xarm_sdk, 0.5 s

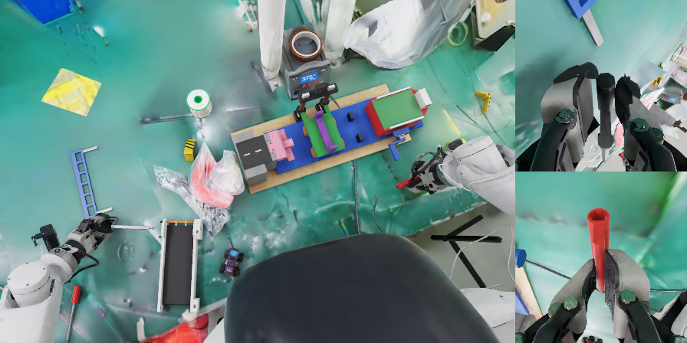R 275 -439 66, 10 15 -98, -96 -26 -13, 6. L 383 413 48, 59 -43 -68, 67 -20 71, 14. Camera 193 25 1044, 21 -5 -98, -25 -97 0
right.set_servo_cartesian([275.1, -439.0, 65.8, -172.3, 6.9, -73.9])
right.set_gripper_position(46)
left.set_servo_cartesian([383.3, 413.1, 47.7, 133.7, 10.1, 63.1])
left.set_gripper_position(99)

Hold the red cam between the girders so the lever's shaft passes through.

right.set_servo_cartesian([276.7, -377.5, 70.8, -169.5, 6.3, -75.9])
right.set_gripper_position(0)
left.set_servo_cartesian([383.3, 413.2, 47.7, 133.7, 10.0, 63.1])
left.set_gripper_position(0)
